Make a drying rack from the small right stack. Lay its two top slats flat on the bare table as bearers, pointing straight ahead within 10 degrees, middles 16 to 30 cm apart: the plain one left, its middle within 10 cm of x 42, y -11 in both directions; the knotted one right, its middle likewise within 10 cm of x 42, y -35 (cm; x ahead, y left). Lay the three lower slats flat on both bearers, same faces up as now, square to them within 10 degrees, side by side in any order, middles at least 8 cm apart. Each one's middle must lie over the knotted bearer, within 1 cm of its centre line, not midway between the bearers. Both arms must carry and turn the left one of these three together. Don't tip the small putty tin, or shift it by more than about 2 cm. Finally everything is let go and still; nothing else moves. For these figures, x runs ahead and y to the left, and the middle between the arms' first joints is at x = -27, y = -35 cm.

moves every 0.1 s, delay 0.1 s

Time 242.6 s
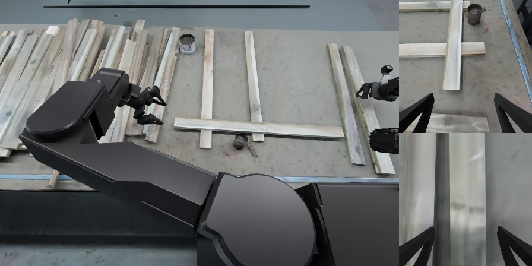C563 R693677390505590543599501487080e691593304 L465649347571571496494501400079e437570291

R502509499
R503508499
R503507499
R502505499
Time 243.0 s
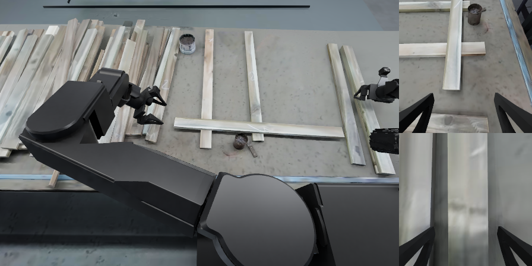C563 R693680390505590543599501487080e690594305 L465649347571571496494501400079e437570291

R502502499
R502501499499500500460
R502500499499500500460
R502500500500500500460
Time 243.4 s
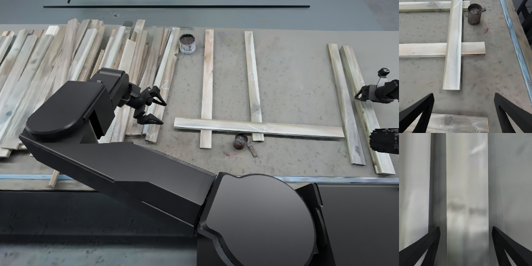C563 R693681390505590543599501487057e690595305 L465649347571571496494501400079e437570291

R501500500500500500460
R501500499500500500460
R501500499500500500460
hold
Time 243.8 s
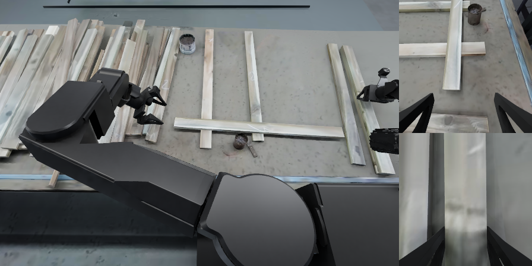C563 R693681390505590543599501487049e690594305 L465649347571571496494501400079e437570291

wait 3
R501485500
R501471500
R487462498501495500490
R480457500503491499490
R472470498503487499490
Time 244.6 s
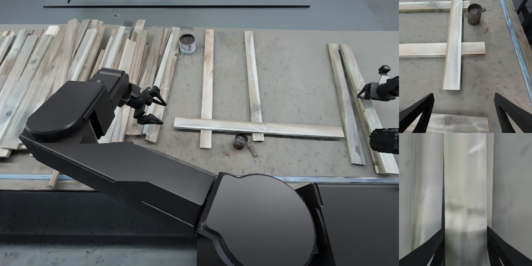C563 R688675389502591541600502491049e692591303 L465649347571571496494501400079e437570291

R467484498502486499490
R466493495501486499490
R482492499502492499490e503501496
R481490500502492499490e502502496
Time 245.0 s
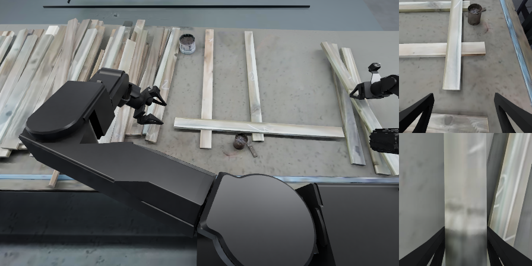C563 R675671387495591540600502509049e693589302 L465649347571571496494501400079e437570291

R474491500502490500490
R463493497502487500490
R477493500502492500490
R474495500502491500490
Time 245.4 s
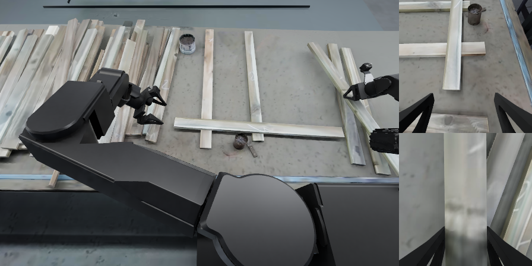C563 R666670385490591540598501521049e693590301 L465649347571571496494501400079e437570291

R467495500502488500490
R456494498502485500490
R467493502502490500490
R469491503502490500490
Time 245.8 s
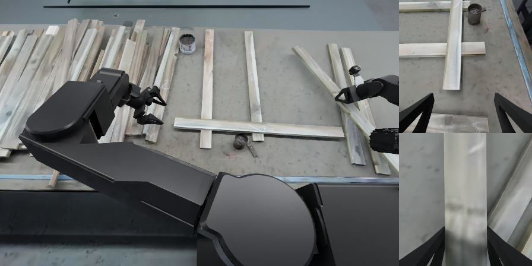C563 R657671383486591538595501532049e692590302 L465649347571571496494501400079e437570291

R469490503502488499490
R459490501503486500490e493505508
R468491503503490501490e494506506
R467491502502491502490
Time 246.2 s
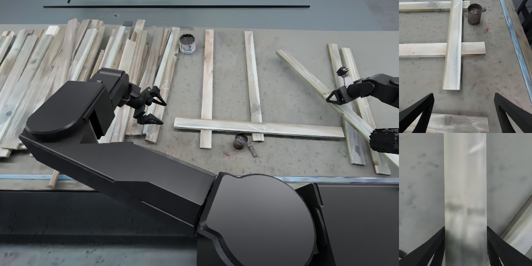C563 R644671382480591535588501548049e690592306 L465649347571571496494501400079e437570291

R468494500502489500490
R459493499502486500490
R468492501502490501490
R469490503503490500490
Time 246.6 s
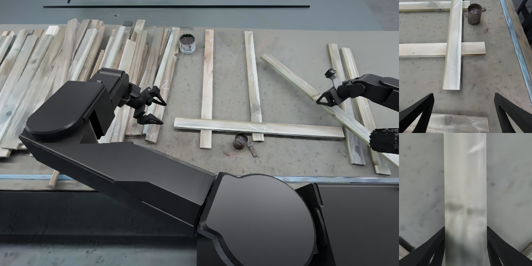C563 R632672380474591531581503559049e687594309 L465649347571571496494501400079e437570291

R470490503503489499490
R459490501503486500490
R468491502503490501490e490505509
R470491501503490501490e490506508
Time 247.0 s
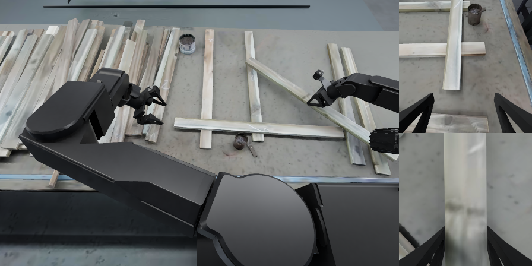C563 R621671379470591528571502570049e683595313 L465649347571571496494501400079e437570291

R470492502503489500490
R460495499502487500490
R470494503502491501490
R474492504502492500490
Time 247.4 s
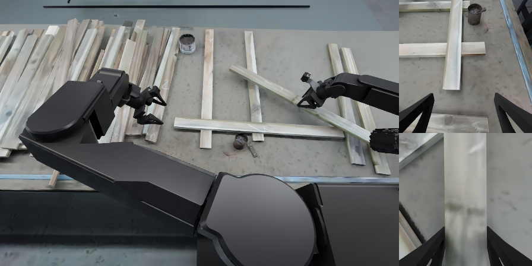C563 R608671376465591522559503580049e678597317 L465649347571571496494501400079e437570291

R474491505503490499490
R464492504503487500490
R471492504503492500490e484504511
R474493505503492500490e485504510
